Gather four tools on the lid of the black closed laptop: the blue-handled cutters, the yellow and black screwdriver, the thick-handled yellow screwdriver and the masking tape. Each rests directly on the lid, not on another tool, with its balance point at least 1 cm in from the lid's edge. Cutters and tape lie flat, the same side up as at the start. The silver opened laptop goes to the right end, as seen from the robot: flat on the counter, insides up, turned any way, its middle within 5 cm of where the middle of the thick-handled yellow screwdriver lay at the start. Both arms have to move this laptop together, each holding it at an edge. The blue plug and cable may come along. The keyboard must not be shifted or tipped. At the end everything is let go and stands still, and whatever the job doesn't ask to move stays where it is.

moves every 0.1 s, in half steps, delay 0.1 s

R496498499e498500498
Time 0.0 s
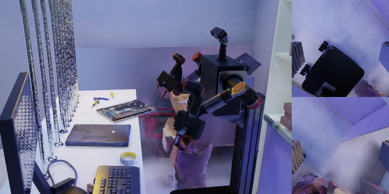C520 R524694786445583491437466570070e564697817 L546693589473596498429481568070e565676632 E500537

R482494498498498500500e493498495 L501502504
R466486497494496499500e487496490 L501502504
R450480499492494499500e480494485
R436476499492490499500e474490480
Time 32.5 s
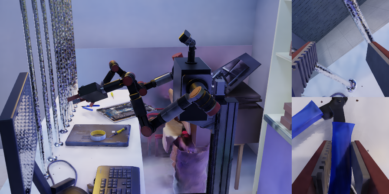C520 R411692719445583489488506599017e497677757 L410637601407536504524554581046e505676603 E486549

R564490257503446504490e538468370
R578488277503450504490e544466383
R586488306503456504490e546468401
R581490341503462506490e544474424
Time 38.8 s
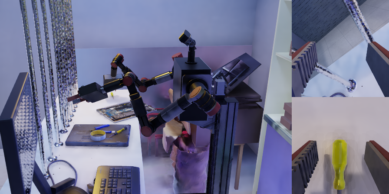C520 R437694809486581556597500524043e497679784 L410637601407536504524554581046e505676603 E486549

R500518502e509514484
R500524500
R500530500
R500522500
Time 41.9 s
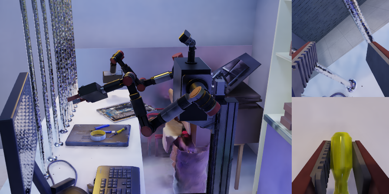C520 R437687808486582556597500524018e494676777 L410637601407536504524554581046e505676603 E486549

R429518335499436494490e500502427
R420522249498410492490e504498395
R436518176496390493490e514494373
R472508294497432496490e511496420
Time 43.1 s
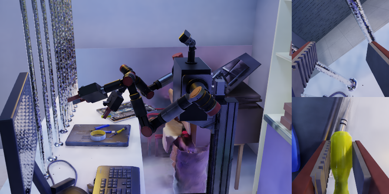C520 R441689667446583484470499596018e507671727 L410637600407536504524554581046e505676602 E486549

R593484372494458503490e533490459
R536494454498484500490e513498485
R507498493
hold
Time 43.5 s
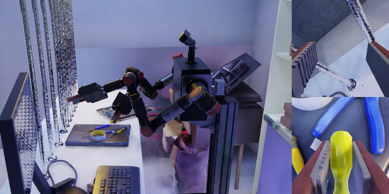C520 R455686647450581470449500586018e512670721 L410637600407536504524554581046e505676602 E486549

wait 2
R500512500
R500524500
R500530500500502502490
R498522500
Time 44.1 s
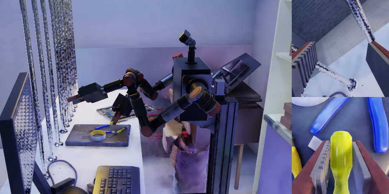C520 R455689647450581471450500586018e513671721 L410637600407536504524554581046e505676602 E486549

R500522500
R500524500e520520498
R500516500e520516496
R500508500
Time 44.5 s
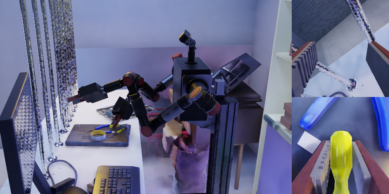C520 R455694647449581471450499587018e515674721 L410637600407536504524554581046e505676602 E486549

R500506500
R500504500500500500517
R500500500500500500517
R500498500498500500513
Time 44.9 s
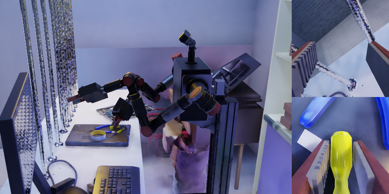C520 R455695647449581471450500587027e516675721 L410637600407536504524554581046e505676602 E486549

hold
hold
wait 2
R500488500500500500506
R500476500500500500506
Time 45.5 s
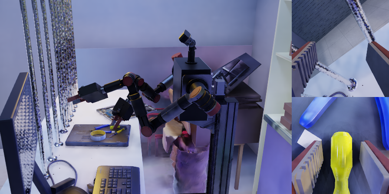C520 R455695647449581471450500587036e516675721 L410637600407536504524554581046e505676602 E486549

R500470498
R500472498500500500507
R500472500500500500507
R500470500
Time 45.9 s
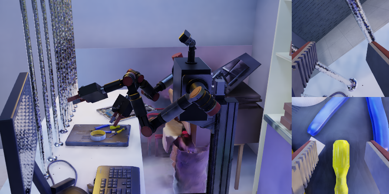C520 R455689647449581471450500587045e515672720 L410637600407536504524554581046e505676602 E486549

R500470500e504484487
R502478500e508490486
R502492500
hold
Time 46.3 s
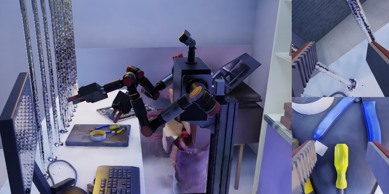C520 R455684647449581471450500587046e515669718 L410637600407536504524554581046e505676602 E486549

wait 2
B496500496
B491499492
B486498488
B483498486
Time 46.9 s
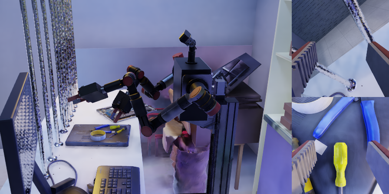C520 R456684648449581471451500587046e516669719 L410637601407536504524554581046e506676603 E486549

B482498486
B482497486
B482497486
B482497486
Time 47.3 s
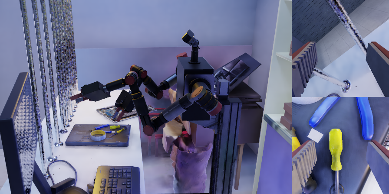C520 R459684652448581472453500588046e521669721 L413637607407536507527554580046e508676606 E486549

B482497485
B482497485
B482497485
B482497485
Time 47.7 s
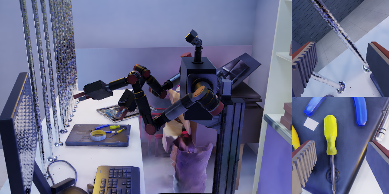C520 R463684656447581474456500590046e527669723 L416637612407536509529554579046e511676608 E486549

B482497486
B482497486
B482497486
B482497485
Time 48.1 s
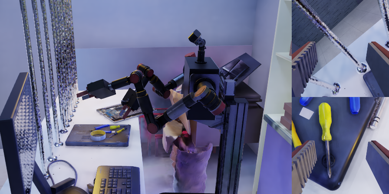C520 R468684660447581475458500591046e533669726 L419637617408536512531554578046e514676611 E486549

B482497485
B482497485
B482498485
B482498485
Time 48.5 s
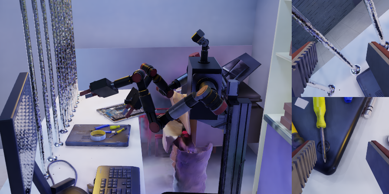C520 R472684665446581477461500592046e539669728 L422637623408536514533554577046e516676614 E486549

B481498486
B481498486
B481498486
B482498485
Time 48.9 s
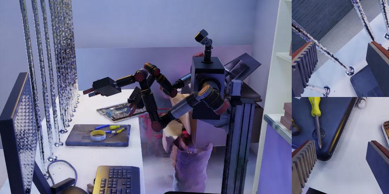C520 R476684668445581478463500593046e545669730 L425637628408536517535554577046e519676617 E486549

B482498485
B482498485
B482498485
B481498486
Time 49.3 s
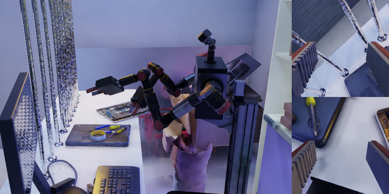C520 R480684672445581480466500594046e551669732 L428637634409536520537554575046e522676619 E486549

B481499486
B481499486
B482499485
B482498485
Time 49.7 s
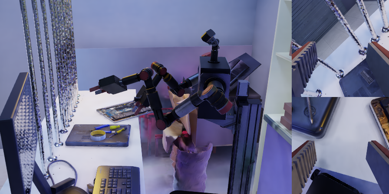C520 R485684676444581481468500595046e558669733 L432637638409536522540554574046e526676622 E486549

B482498485
B487498490
B491499494
hold
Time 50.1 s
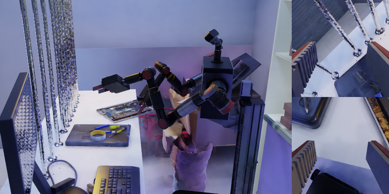C520 R489684679444581483471500596046e563669734 L435637643410536524541554573046e528676624 E486549

hold
hold
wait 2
R496500502500498500500e499502503
R489500509501494502500e494504511
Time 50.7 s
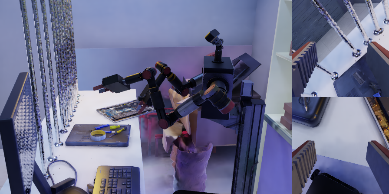C520 R490684679444581483471500596046e564669735 L435637644410536525542554573046e529676624 E486549

R479500521502492505500e487508525
R467500534504488509500e482512539
R457500546507484510500e479516551
R453500556508480512500e478518563
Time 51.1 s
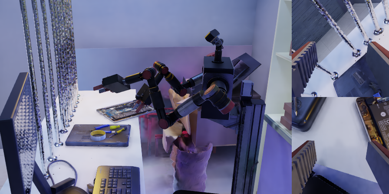C520 R484684685442579480463496593046e561671741 L435637643410536525542554573046e529676624 E486549

R450500569509476516500e477522576
R447498578513474518500e478522589
R451498586515472519500e482522596
R458498593519470522500e487522604
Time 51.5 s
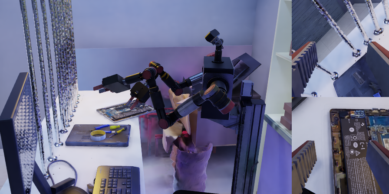C520 R474683699436573475447483583046e557675757 L435637643410536525542554573046e529676624 E486549

R465498599520470524500e496522614
R474498604522468525500e503518619
R484500606527466525500e512514624
R495502607528464525500e521510626
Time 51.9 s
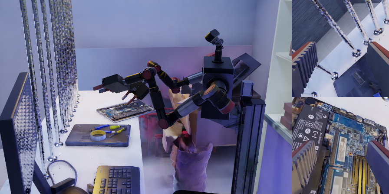C520 R468682719430565470434459563046e556679781 L435637643410536525542554573046e529676624 E486549

R508502606529464522500e532506626
R522504602529466522500e543500625
R532506597529466522500e553498623
R542510593531466521500e563492616
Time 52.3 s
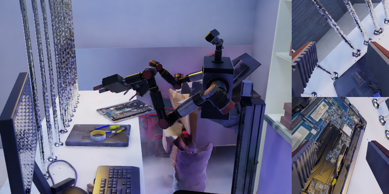C520 R471682740428560464430436532046e563680807 L435637643410536525542554573046e529676624 E486549

R551512585530466517500e569488610
R557512579527468516500e575484598
R561512573524472515500e579482589
R564514565523474512500e579478579
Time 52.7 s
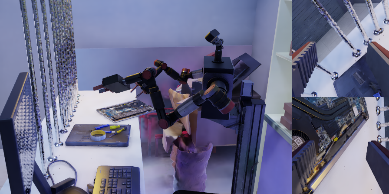C520 R482684756430558459437423499046e578677828 L435637644410536525542554573046e529676624 E486549

R565512557520474511500e577476569
R563510548517478510500e574474559
R560508541517482508500e568476549
R552506534514484507500e561478538
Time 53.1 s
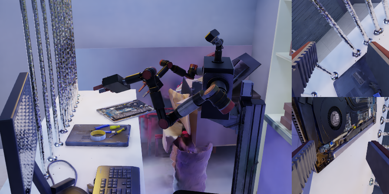C520 R495686767433559455445420476046e593672842 L435637644410536525542554573046e529676624 E486549

R545506528509486505500e553480531
R538506520508490503500e544484524
R526504515505494502500e531488515
R515502509503496501500e519492509
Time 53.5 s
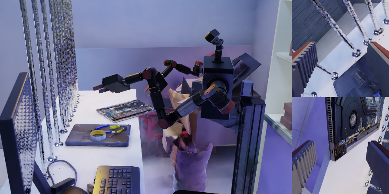C520 R504687772435560453451420465046e603669848 L435637644410536525542554573046e529676624 E486549

R506500504e508496503
hold
hold
hold
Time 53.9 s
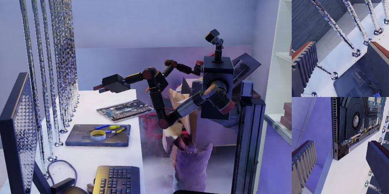C520 R506688772436560453451420464046e605668849 L435637644410536525542554573046e529676624 E486549

hold
L503506507497502499500e503504501
L512524527487510499500e512514501
L526550554472520501500e522530501
L541576578461530502500e535544500
L558594595455540503500e543552498
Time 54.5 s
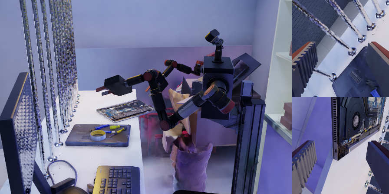C520 R506688772436560453451420464046e605668849 L439644651412539528548565559046e532680624 E486549

L577608608451548504500e552556499
L596616617451554504500e561560499
L614620618452558506500e568558500
L630616615456560509500e574554498
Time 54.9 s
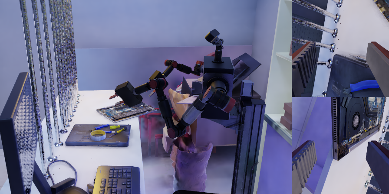C520 R506688772436560453451420464046e605668849 L457667674424549543558580512046e543691624 E486549

L640606606462560508500e574548498
L640590593468558508500e570540499
L632572579475552509500e565532499
L616556562484542507500e556526499
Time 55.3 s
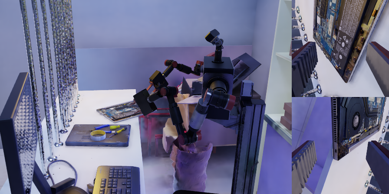C520 R506688772436560453451420464046e605668849 L485687696442558558547581465046e557700623 E486549

L589540543489532505500e543518498
L553522525495520502500e524508500
L519508509498506501500e508502503
L505502502
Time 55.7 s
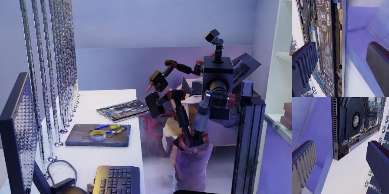C520 R506688772436560453451420464046e605668849 L501694704453561564536580451046e565704623 E486549

L500500500
hold
hold
R491508495 L498502505
R483516492 L496506511
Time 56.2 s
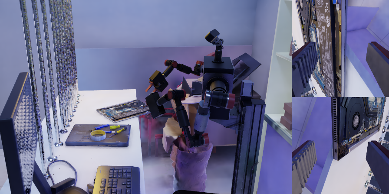C520 R505688772436560453451420464046e605668849 L501694704453561564535580451046e565704623 E486549

R482518488 L493508514
R482518488e486532478 L492508512
R482518488e486536473 L494506511e512496517
R488518488 L496504511e515496519
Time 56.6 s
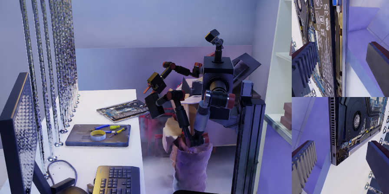C520 R501691770435560453452420464046e602672846 L500696707453560564535580451046e566704624 E486549

R486516489 L496506511
R484518489 L494508511
R482518488 L492508512
R482518488e488524479 L493508514
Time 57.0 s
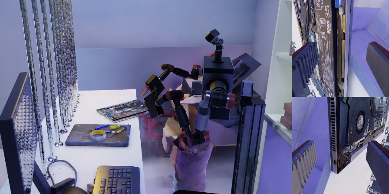C520 R498695768436560453452420464046e599675843 L499697709453560564536580451046e567703626 E486549

R482520488e489526476 L492506512500502500500
R487516490 L495506509
R486514489 L492510512e506496513
R483516486 L488514516e506496513
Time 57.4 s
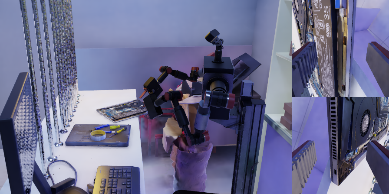C520 R495698766436560453452420464046e597679839 L498699712453560564535580451046e567703627 E486549

R483518486 L487516519
R486514489 L489514516
R492508493501498502460 L494508507500500500460
R497502497501498502460e501508493 L498502501499500498460
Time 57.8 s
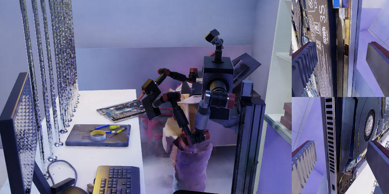C520 R492701764436560453452420464042e594680837 L496702715453561564535580451041e568703628 E486549

R500500500500500500463 L500500500500500500463
R500500500500500500476 L498500501500500500475
R500500500500500500477 L498500501500500500476
R500500500500500500477 L500500500500500500476
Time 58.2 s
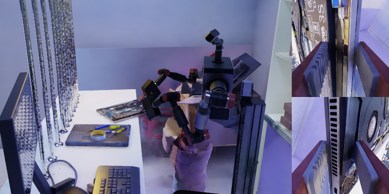C520 R492702764436560453452420464024e595681836 L496702715454561564536579451025e567702628 E486549

R500500500500500500477
R499488503500500504490 L499488503500500504490
R500476504500500509490 L498476505499500507490
R499470507500500511490 L498472505498500510490
R499470507501498513490 L498470505497502512490
R498474505501498513490 L498472505497504512490
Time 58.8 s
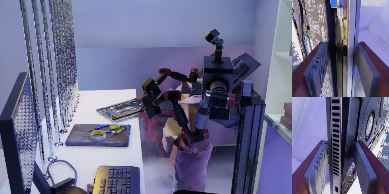C520 R491698764433557452455418466022e596681837 L495699716451560563536580452025e567702629 E486549

R498474505501498513490 L499472507498504514490
R499470507504498514490 L501472506496504515490
R499468507504498514490 L499470507496504515490
R498468505504496514490 L499468507496506515490
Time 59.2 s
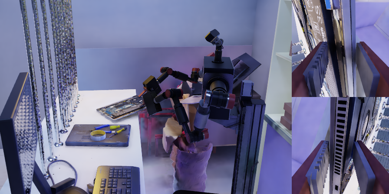C520 R491693766429551452460414467021e599680839 L495693717447556563531582453025e566701630 E486549

R498472505504496514490 L499472507495506513490
R499484503504496509490 L500484504496504511490
R500494500505498506490 L501494502495504509490
R500498500504498505490 L500498500494506507490
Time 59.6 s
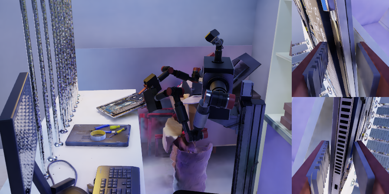C520 R491689767426548452464412468021e600680840 L495689718444554563528584452026e565700631 E486549

R500498500504496505490 L500498500496506506490
R498498501506496504490 L501498502496504506490
R498496501506496504490 L499498503496504506490
L500498500495504504490
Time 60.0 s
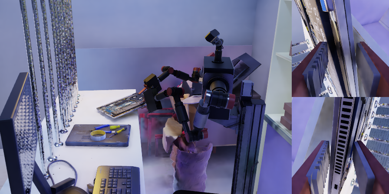C520 R491689767426547452465412468021e601680840 L495689718444554563527584453026e565700631 E486549

L500498500495504504490
L500500500495504504490
L500500500495504504490
L500500500495504504490
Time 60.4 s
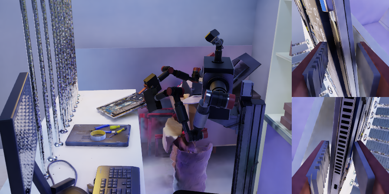C520 R491688767426547452466412467021e600680840 L495689718444554563527584452026e565700632 E486549

L500500500495504504490 B503497500
L500500500496504506490 B506493500
L500500500496504506490 B510490500
L500500500495504504490 B512487500
L500500500495504504490 B513487500
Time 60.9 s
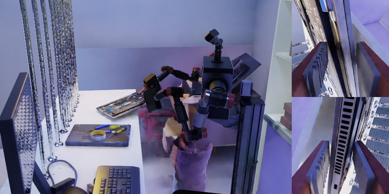C520 R490688768426547452466412466021e600680842 L494689719444554563527584452026e564700633 E486549

L500500500496504506490 B513486500
L500500500496504506490 B513486500
L500500500495504504490 B513486500
L500500500495504504490 B513487500
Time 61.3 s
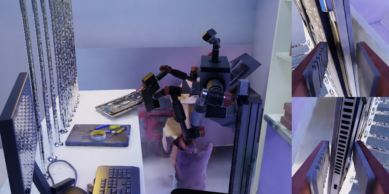C520 R488688772426547452466412466021e597680846 L491689724444554563527584452026e562700637 E486549

L500500500495504504490 B513487500
L500500500495504504490 B513487500
L500500500495504504490 B513487500
L500500500496504506490 B513486501
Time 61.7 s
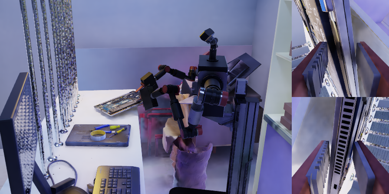C520 R485688777426547452466412466021e594680850 L489689728444554563527583452026e559700642 E486549

L500500500496504506490 B513486501
L500500500495504504490 B513486500
L500500500495504504490 B513486500
L500500500497504503490 B513487500
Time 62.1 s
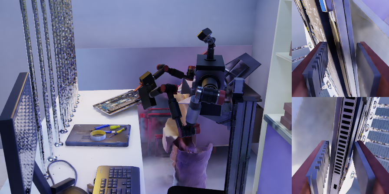C520 R482688781426547452466412466021e592680854 L486689732444554563527583452026e556700646 E486549

L500500500497504503490 B513487500
L500500500495504504490 B513487500
L500500500495504504490 B513486500
L500500500496504506490 B513486500
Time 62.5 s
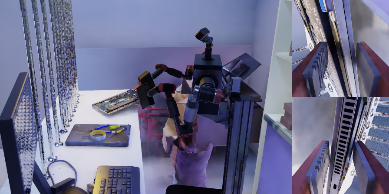C520 R480688785426547452467412465021e589680858 L484689736444554563527583452026e554700650 E486549

L500500500496504506490 B513486501
L500500500495504504490 B513486500
L500500500495504504490 B513487500
L500500500497504503490 B513487500
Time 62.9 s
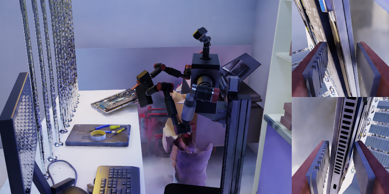C520 R477688789426547452467412465021e586680862 L481689740444554563527583452026e551700654 E486549

L500500500497504503490 B513487500
L500500500495504504490 B513486500
L500500500495504504490 B513486500
L500500500497504503490 B513486501
